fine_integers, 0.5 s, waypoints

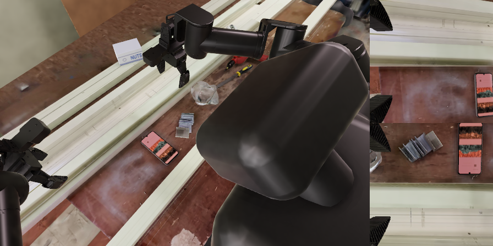R 500 -325 194, 8 6 -99, 99 -9 7, 98. L 550 188 201, 6 -32 -94, -99 8 -9, 99. Camera 67 158 882, 33 -43 -84, -80 -60 0
50028,-32549,19355,23054,21148,1577,9840,54994,18808,20105,19739,-21677,4189,9880

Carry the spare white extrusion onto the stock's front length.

49891,-32517,19266,23063,21160,1557,9842,54587,19203,19314,19771,-21643,3903,9828
